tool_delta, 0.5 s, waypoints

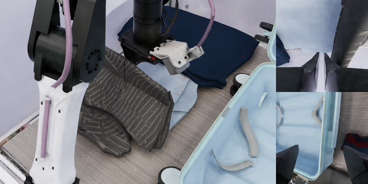R 474 528 150, 6 60 80, 73 52 -44, 88. L -16 567 640, -2 100 -5, -67 -5 -74, 7. Camera 698, -1 72 69, 100 1 0

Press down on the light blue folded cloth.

R500500500 L503449526493499498493
